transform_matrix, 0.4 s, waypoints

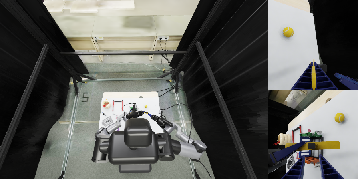R 289 -189 213, 63 53 -57, -8 -69 -72, 29. L 330 -129 192, 43 -68 -59, -11 -69 72, 5. Camera 40 -1 1440, 42 -1 -91, -2 -100 1
right matrix: 0.775 -0.077 0.627 0.289 -0.498 -0.685 0.532 -0.189 0.388 -0.724 -0.570 0.213; gripper: 0.029
left matrix: 0.894 -0.106 0.435 0.330 0.249 -0.689 -0.680 -0.129 0.372 0.717 -0.590 0.192; gripper: 0.005

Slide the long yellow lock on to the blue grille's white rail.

right matrix: 0.733 0.175 0.658 0.296 -0.200 -0.868 0.454 -0.127 0.651 -0.464 -0.601 0.229; gripper: 0.030
left matrix: 0.827 0.262 0.497 0.333 0.561 -0.424 -0.711 -0.086 0.025 0.867 -0.498 0.191; gripper: 0.000
